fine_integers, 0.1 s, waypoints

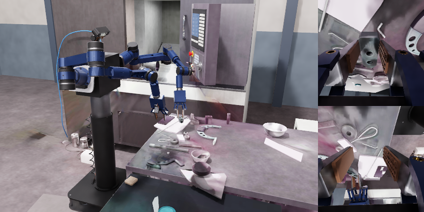R 428 -74 190, -1 42 -91, -100 -2 0, 47. L 493 158 122, 17 -39 -91, 92 40 0, 30. Camera 981 -1614 866, -32 88 -34, 94 34 0
42841,-7448,19049,-20024,19683,4374,4686,49251,15844,12151,15138,23033,-3421,2985

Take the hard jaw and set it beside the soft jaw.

42108,-12884,19823,-20124,19756,4431,4766,52871,20456,12429,12175,24582,-2665,0
